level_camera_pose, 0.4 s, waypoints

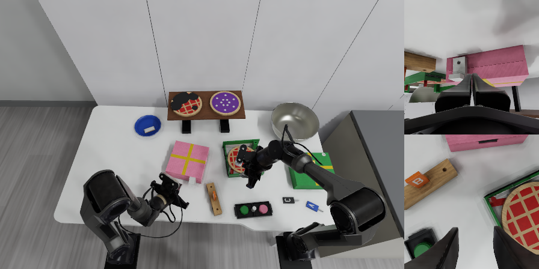R 161 830 374, -39 91 14, 35 0 94, 32. L -90 909 342, 40 63 66, -84 -3 54, 0. Camera 982, 0 84 55, 100 0 0
R540707344461591514535500594032 L478727336540563566416497554000

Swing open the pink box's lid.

R540707344461591514535501594032 L484731336543559568416499555000
